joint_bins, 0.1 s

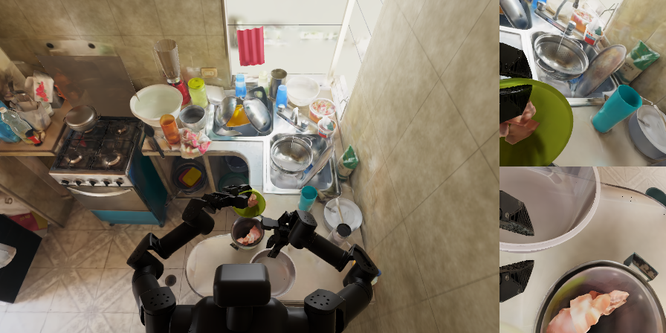R joints -45 -46 59 -112 -5 53 78, 344 -108 71, -29 41 -87, 96 8 -28, 33. L joints -50 33 -51 -111 -14 38 -47, 581 -19 247, 55 -60 -58, -74 -1 -68, 6. Camera -86 -39 1411, 57 2 -82, 1 -100 -1

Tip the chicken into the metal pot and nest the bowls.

127 127 127 128 128 128 130 92 139 136 126 113 118 127 142 0
